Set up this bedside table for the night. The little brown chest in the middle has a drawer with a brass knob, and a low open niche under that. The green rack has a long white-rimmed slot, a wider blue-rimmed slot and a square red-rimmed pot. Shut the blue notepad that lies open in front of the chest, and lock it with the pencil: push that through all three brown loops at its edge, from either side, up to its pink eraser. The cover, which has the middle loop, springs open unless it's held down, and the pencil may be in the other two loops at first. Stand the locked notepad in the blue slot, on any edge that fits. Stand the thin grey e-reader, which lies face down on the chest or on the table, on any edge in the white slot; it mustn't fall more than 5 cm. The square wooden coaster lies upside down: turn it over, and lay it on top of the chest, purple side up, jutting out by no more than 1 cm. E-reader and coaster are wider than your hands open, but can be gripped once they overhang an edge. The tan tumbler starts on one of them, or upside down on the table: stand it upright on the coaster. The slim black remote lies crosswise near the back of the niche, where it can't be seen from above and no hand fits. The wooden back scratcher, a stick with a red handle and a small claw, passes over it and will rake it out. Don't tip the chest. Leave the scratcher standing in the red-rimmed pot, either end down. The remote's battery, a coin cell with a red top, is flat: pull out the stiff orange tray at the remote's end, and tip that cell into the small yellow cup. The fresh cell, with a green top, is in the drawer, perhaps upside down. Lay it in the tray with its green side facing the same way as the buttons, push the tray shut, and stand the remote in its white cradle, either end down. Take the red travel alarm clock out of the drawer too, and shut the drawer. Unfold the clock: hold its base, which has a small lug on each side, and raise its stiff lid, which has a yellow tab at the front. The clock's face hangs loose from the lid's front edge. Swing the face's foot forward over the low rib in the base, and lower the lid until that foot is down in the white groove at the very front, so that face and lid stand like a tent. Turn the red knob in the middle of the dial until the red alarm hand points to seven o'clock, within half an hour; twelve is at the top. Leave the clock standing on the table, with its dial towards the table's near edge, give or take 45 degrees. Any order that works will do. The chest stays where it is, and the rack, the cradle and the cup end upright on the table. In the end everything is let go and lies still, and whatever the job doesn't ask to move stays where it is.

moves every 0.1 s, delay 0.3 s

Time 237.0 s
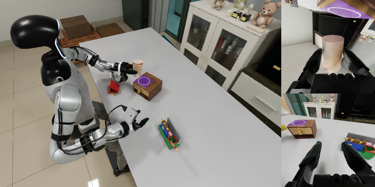C548 R509653357570523568570498428049e435636301 L504635415594498466534513593049e419622437

L511512508505498496490e519504488
L507503511502497496490
L505496509501497497490
L505494508501498498490
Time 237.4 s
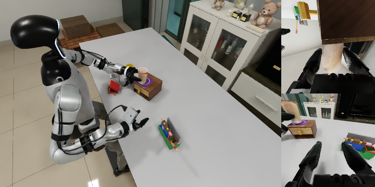C548 R509653357570523568570498428049e435636301 L509645411588504453547498588049e429626433

L504494508
L505495508501498499490
L505494507
L504495506501497499490
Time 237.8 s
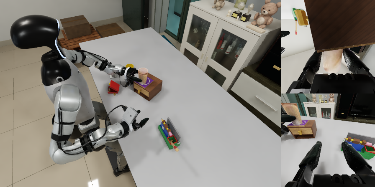C548 R509653357570523568570498428049e435636301 L509646412588502453547496588049e431626431

L503495504
L502495503
L501496499
L501497499
